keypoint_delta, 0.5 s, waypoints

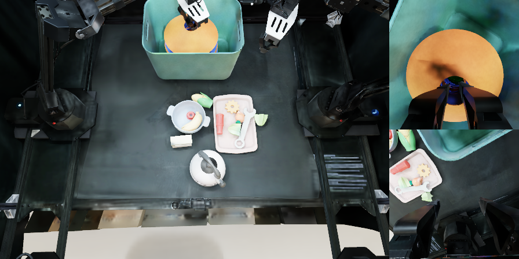R 217 565 454, -12 99 6, 43 0 90, 62. L -5 633 568, 9 99 6, 50 0 -87, 12. Camera 814, 1 95 31, 100 -1 0

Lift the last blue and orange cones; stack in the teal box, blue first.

R501505501502501494507501501 L500509497495499511508499490
